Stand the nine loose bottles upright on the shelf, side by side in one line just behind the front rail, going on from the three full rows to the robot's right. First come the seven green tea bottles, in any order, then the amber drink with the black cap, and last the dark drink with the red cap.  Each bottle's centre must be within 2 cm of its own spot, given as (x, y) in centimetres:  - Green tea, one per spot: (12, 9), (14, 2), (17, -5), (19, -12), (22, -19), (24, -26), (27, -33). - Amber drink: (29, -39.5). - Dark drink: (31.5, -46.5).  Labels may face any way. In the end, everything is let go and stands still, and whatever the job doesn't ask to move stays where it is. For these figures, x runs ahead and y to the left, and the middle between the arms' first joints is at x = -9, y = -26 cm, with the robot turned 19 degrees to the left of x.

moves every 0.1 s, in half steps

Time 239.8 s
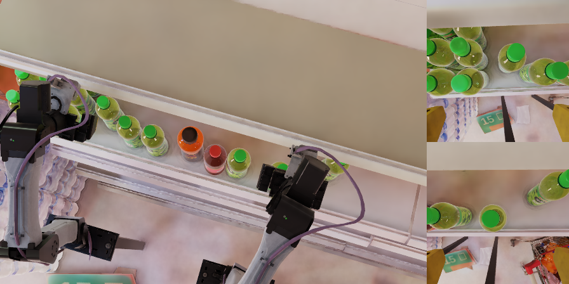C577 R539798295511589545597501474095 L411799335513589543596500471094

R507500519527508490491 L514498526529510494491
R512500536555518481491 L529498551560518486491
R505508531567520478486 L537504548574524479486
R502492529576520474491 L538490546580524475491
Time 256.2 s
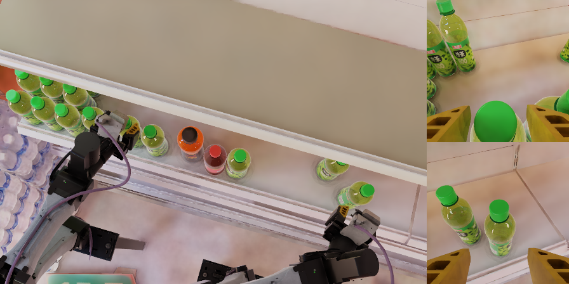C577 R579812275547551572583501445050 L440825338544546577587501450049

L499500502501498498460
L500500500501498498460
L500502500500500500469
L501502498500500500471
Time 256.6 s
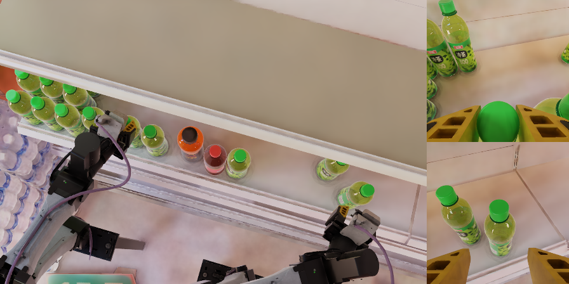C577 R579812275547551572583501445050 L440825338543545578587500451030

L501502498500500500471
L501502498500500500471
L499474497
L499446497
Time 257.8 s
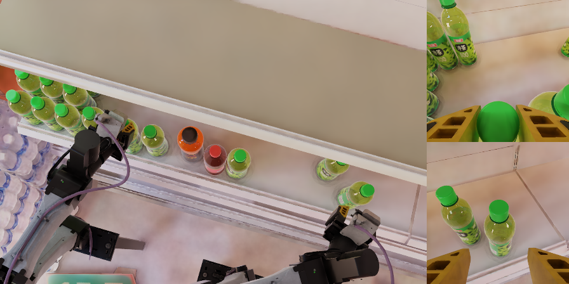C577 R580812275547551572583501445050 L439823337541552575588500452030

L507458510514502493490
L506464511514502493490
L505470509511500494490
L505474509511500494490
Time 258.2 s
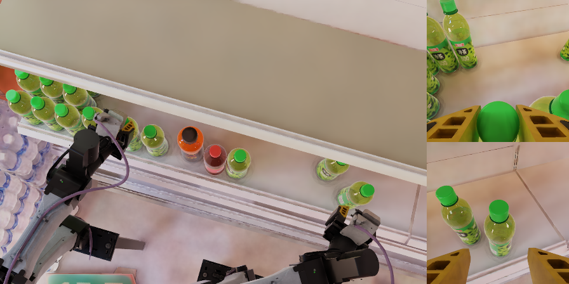C577 R580812275547551572583501445050 L439821337542550576588500452030

L503476508509500495490
L502480505508500497490
L501486503
L502494501
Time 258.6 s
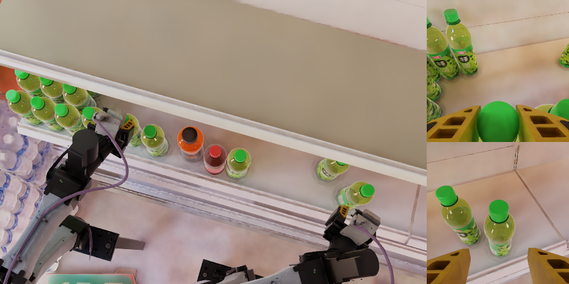C577 R580812275547551572583501445050 L440818338543546578588500452030

hold
hold
L474504503499478502490
L449504510497456501490
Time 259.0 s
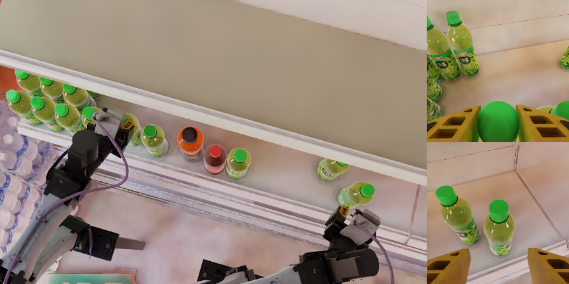C577 R580812275547551572583501445050 L439818339541545579589500454030

L446504506497454501490
L453510502497458501490
L465516499495470502490
L475522497492480503490
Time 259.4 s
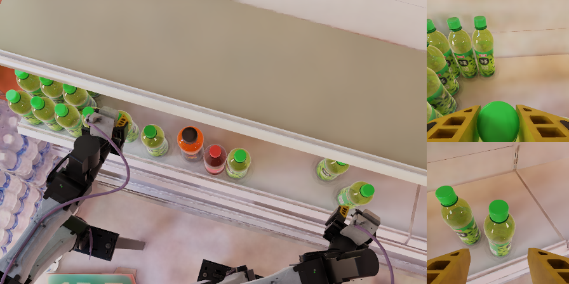C577 R580812275547551572583501445050 L435815339529542586595500468030

L481526498491486505490
L484526497491490505490
L486526496491494505490
L488524497491494505490
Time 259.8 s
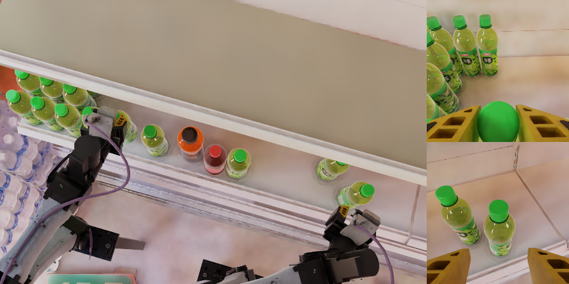C577 R580812275547551572583501445050 L434816339526543587596500472030

L490530498494496504490
L494534499497496503490
L496542500
L497548501
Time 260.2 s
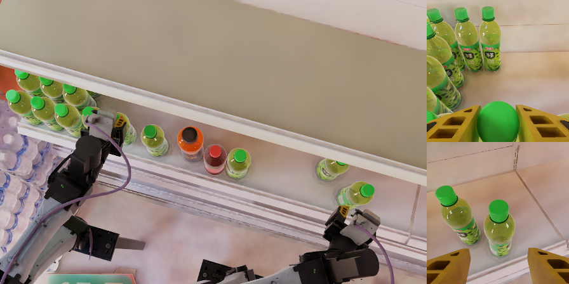C577 R580812275547551572583501445050 L433818339524545586596500474030

L500542500
L500532500
L501522503
L501520503502500501490
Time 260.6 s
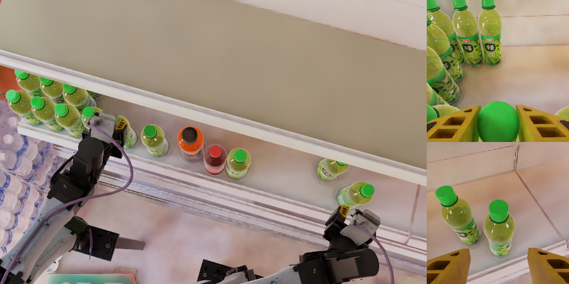C577 R580812275547551572583501445050 L432824339523546586597501474030

L501514503
L502512501
L502514501
L502514501
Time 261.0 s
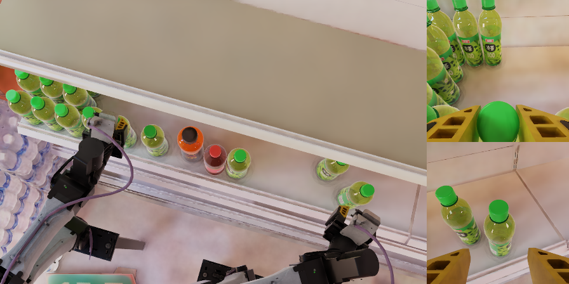C577 R580812275547551572583501445050 L432824339523546586597501474030

L500514500
L500514500
L500514500
L500510500
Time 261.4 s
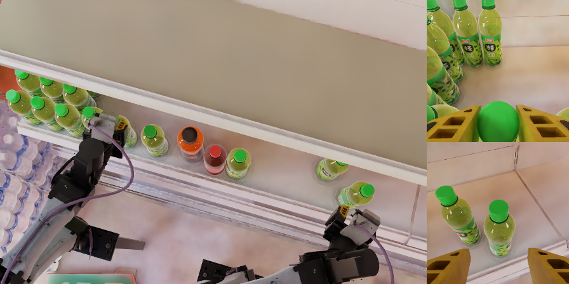C577 R580812275547551572583501445050 L432825339523545586597501474030

L500508500
L500508500
L500508500
L501508498
L501508498
L500506500
L500506500
L500506500
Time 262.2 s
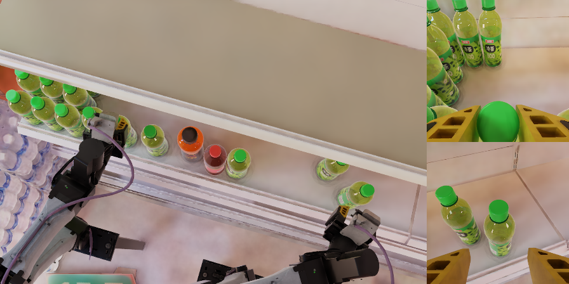C577 R580812275547551572583501445050 L433825339523545587597501474030

L499506497
L499506497
L499506497497500501521
L499506497497500501521
L499506497497500501519
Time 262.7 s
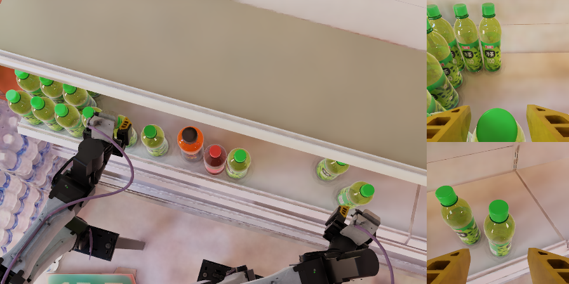C577 R580812275547551572583501445050 L433822340524541588597500474049

L497520492491500505500
L495526491489500506500
L495526491489500506500
L487520467486500507500
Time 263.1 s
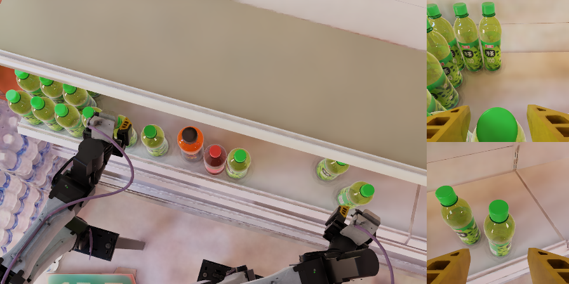C577 R580812275547551572583501445050 L433824340523543587597500474050

L478512443482500509500
L485494432489506506500
L495480429495512502500
L522482442498522499500
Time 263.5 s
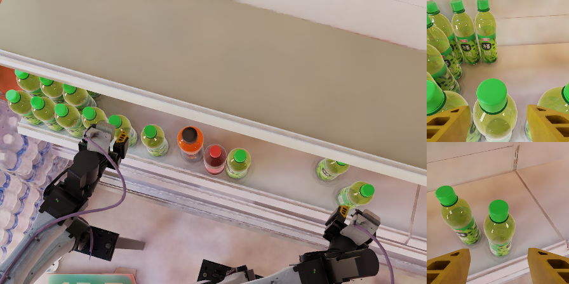C577 R580812275547551572583501445050 L432820330527544585595501469050

L543486454498530499500
L574488468498540499500
L597486477498548499500
L593490486497544501500
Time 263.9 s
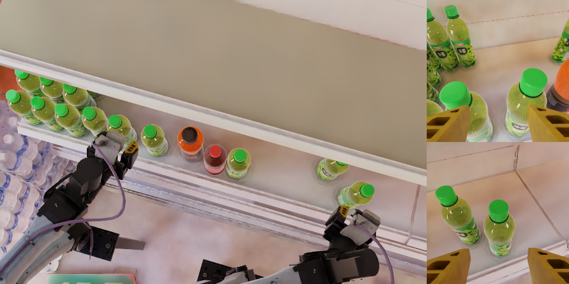C577 R580812275547551572583501445050 L440818325540544580589501455050

L580492493500536500500
L552486498502524496500
L532486497504514495500
L516480499505508494500
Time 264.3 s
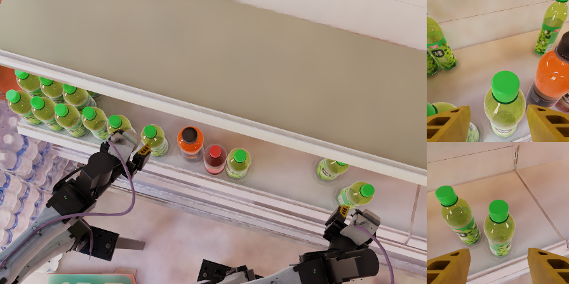C577 R580812275547551572583501445050 L449820324549548573582501443050

L513480500504506495500
L509482500504506495500
L509484500504506495500
L507490499
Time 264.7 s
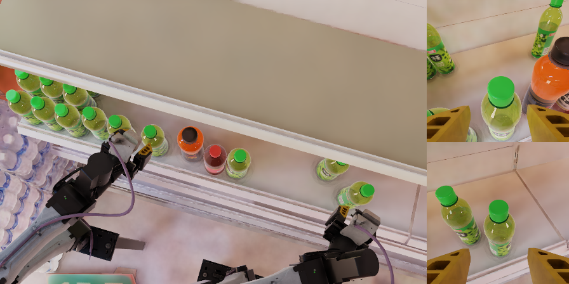C577 R580812275547551572583501445050 L450819324552546572581501442050

L504494500
L502496501
hold
hold
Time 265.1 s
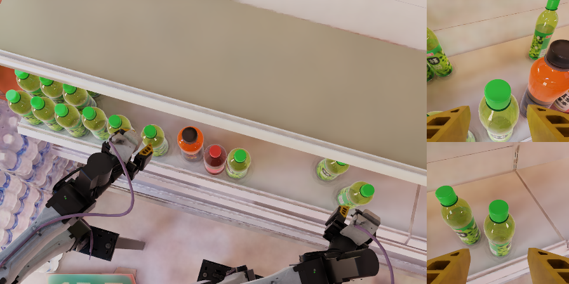C577 R580812275547551572583501445050 L451818324553545572580500440050

hold
hold
L511502514503498497500
L522502528505500494500
L529516538
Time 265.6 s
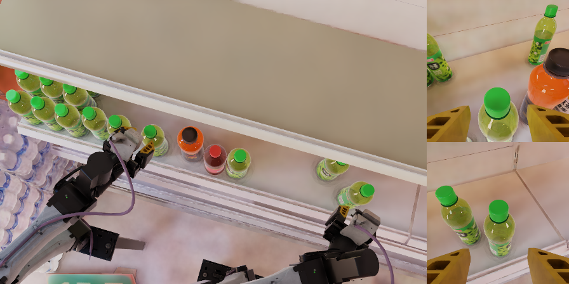C577 R580812275547551572583501445050 L453816326554542573580500440050

L531532543501500498500
L523546535497498503500
L515554525495498506500
L504538511
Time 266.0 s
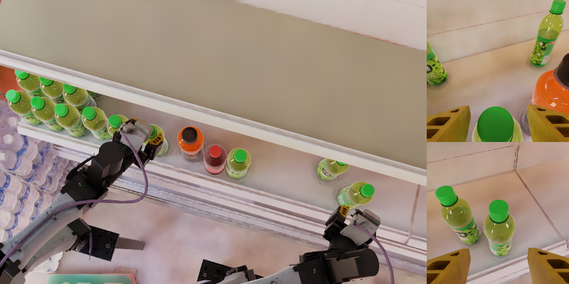C577 R580812275547551572583501445050 L457821331554543572580500440050

L497530505
L496528500
L496528500496498505500
L494532499493498506500
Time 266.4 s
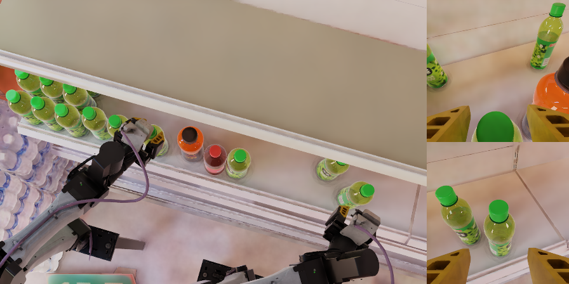C577 R580812275547551572583501445050 L458821332554542573580500440050

L494532499493498506500
L494530499493498506500
L494520499496498505500
L496510498497500501460
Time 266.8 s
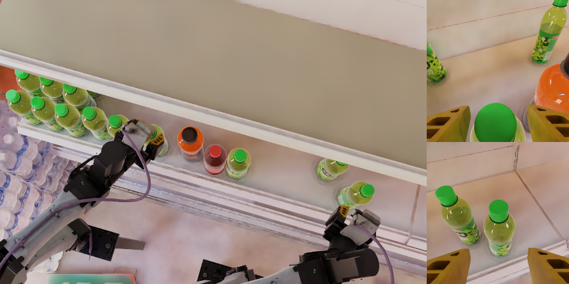C577 R580812275547551572583501445050 L457824332553545572580500441041

L498504499499500502460
L498502499500500500468
L499502497499500502471
L501502498499500502471
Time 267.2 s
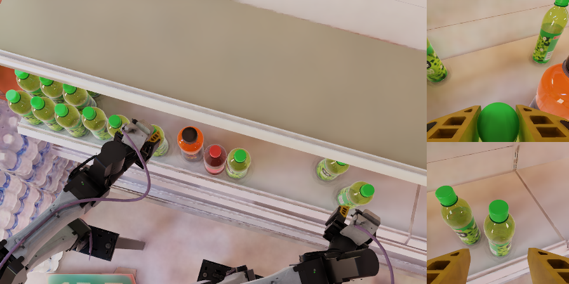C577 R580812275547551572583501445050 L457824332553545572581500441030

L501502498499500502471
L500496500497500503490
L499490502496500505490
L502468505497500501490
L505446509
L505446509
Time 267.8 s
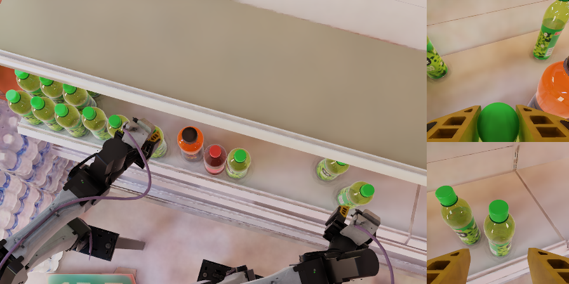C577 R580812275547551572583501445050 L456824332551550570581501441030

L505448509507500494490
L507448510510500492490
L507448510511500490490
L507448510511500490490
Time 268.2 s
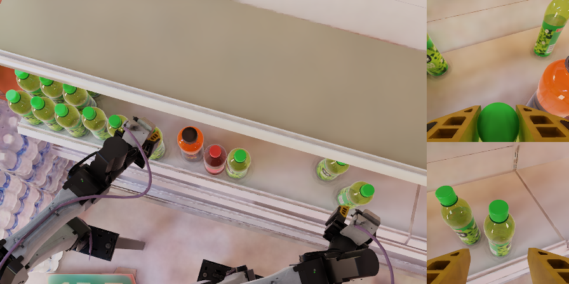C577 R580812275547551572583501445050 L456824332550551570581501441030

L507448510511500490490
L508448510511500490490
L508450510511502490490
L509454509512502488490
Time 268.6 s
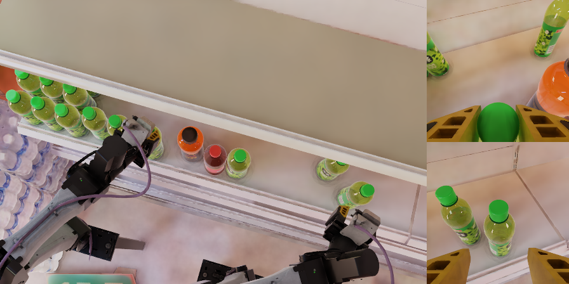C577 R580812275547551572583501445050 L456823332550552569581501441030

L509460509511500490490
L507466508511500490490
L507466508511500490490
L507470508510500492490
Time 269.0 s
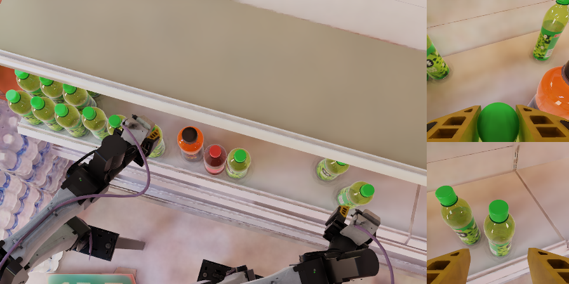C577 R580812275547551572583501445050 L456821332551550570581501441030

L506476505510500493490
L503484503506500496490
L502492501
hold
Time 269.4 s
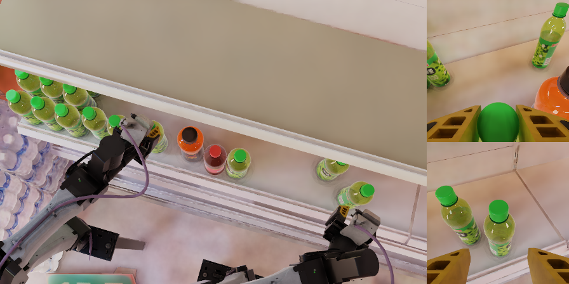C577 R580812275547551572583501445050 L457818333553546572581500441030

hold
hold
L469504510500466500490
L440504521500434500490
L444504516498428499490
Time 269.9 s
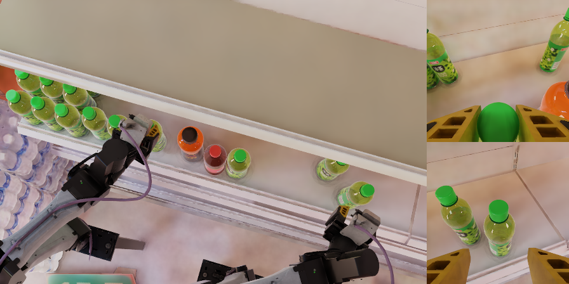C577 R580812275547551572583501445050 L455817334543544578587501451030

L456508508497436501490
L466512506497454503490
L472518507494468504490
L472528509492476507490
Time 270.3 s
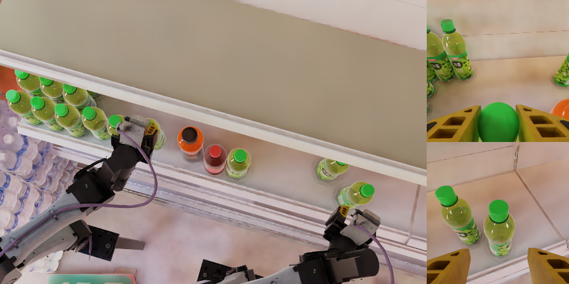C577 R580812275547551572583501445050 L453814334531541586594498467030

L476530504491484509490
L480530504493486510490
L483530503493490510490
L488534503494492508490
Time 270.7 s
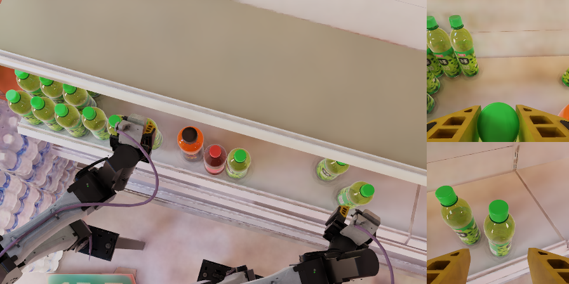C577 R580812275547551572583501445050 L451816335526543586596499472030

L492536503497494503490
L496538500
L496548498499498502490
L496550498
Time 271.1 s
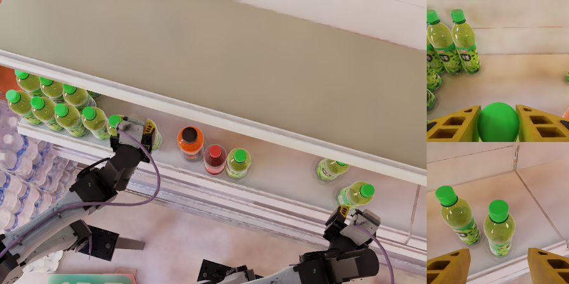C577 R580812275547551572583501445050 L451819335524544587596499474030

L496548498497500505490
L496538498
L496532498
L496528498
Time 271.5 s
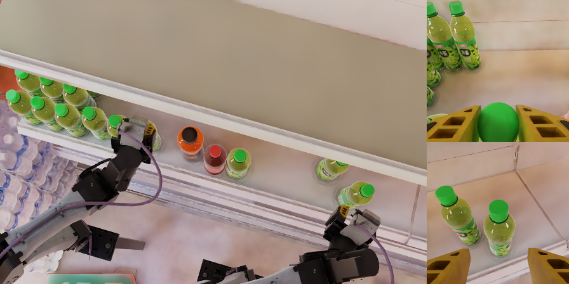C577 R580812275547551572583501445050 L451822335523545586596500474030

L497526497
L497522497
L497522497
L496522498
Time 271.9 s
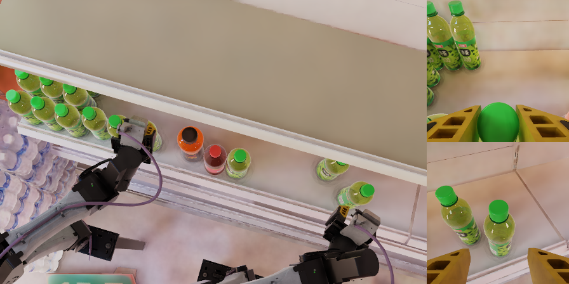C577 R580812275547551572583501445050 L451823335524544586596500474030

L496522498
L497520497
L499512497
L498508499
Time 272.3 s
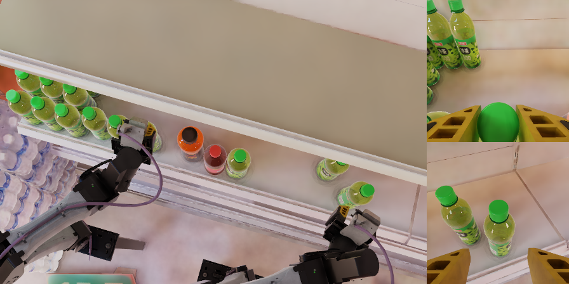C577 R580812275547551572583501445050 L451824335523544587597500474030

L498508499
L499508497
L499508497
L499508497
L498508499
L498508499
L499508497
L499508497
L499508497
L498508499497500503521
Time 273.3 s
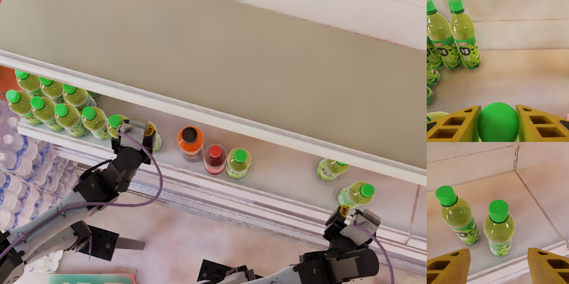C577 R580812275547551572583501445050 L451824335524544587597500474030

L498508499497500503521
L499508497497500503519
L496516494493502506500
L496518494492502507500
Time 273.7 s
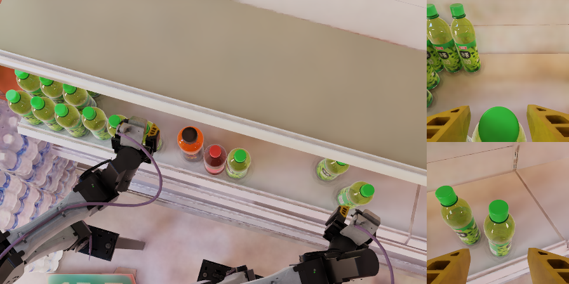C577 R580812275547551572583501445050 L451823336524542588597499474049

L496518494492502507500
L488510473491502509500
L479500455490500511500
L484476440497508505500
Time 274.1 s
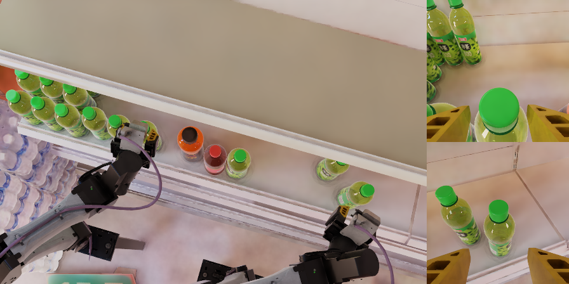C577 R580812275547551572583501445050 L450825331523546585596503472049

L493454435505514498500
L516448446510524492500
L537452458511532490500
L572460469513542491506
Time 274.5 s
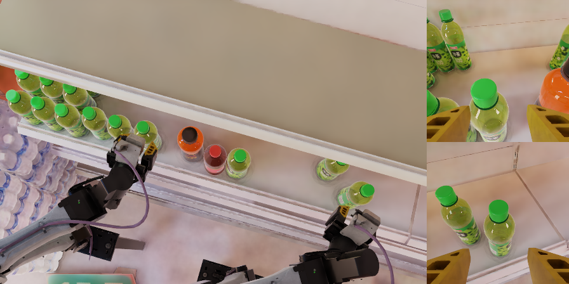C577 R580812275547551572583501445050 L452818323535541584592501461051

L605462474517554488506
L621464481517556486507
L624470489516554485500
L602482494511542490500
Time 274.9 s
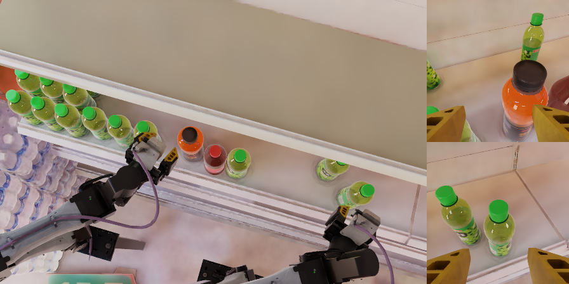C577 R580812275547551572583501445050 L467817321554537575581502441059

L582484498509532491500
L552476498507522490500
L535468496508514488500
L521466497506510487500
